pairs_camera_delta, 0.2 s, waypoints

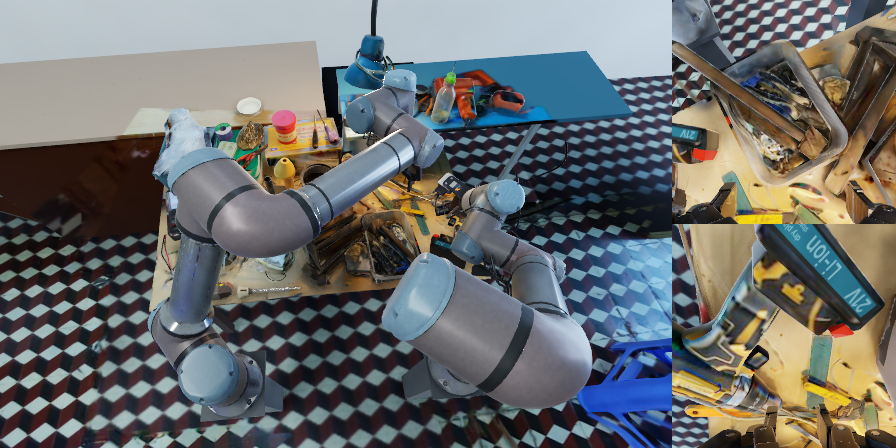R 334 -45 1051, -12 4 99, -97 21 -13, 34. L 167 -106 1005, 6 75 66, -93 -20 31, 87. Camera 1006, -1 -50 -86

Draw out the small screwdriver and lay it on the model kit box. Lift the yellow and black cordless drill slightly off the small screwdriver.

R: position x=+17 y=+12 z=+0 rotation rx=-0.5 ry=-0.6 rz=-0.3 | L: position x=+20 y=+8 z=+2 rotation rx=-0.9 ry=+0.4 rz=+0.3 grip=+1
